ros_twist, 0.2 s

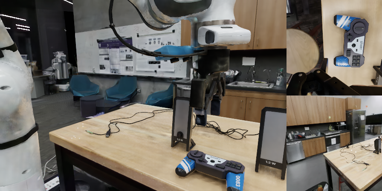R 274 -355 154, 0 0 -100, 100 -8 0, 84. Camera -165 -469 305, 81 55 -20, 55 -83 -3

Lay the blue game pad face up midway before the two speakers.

finished: true
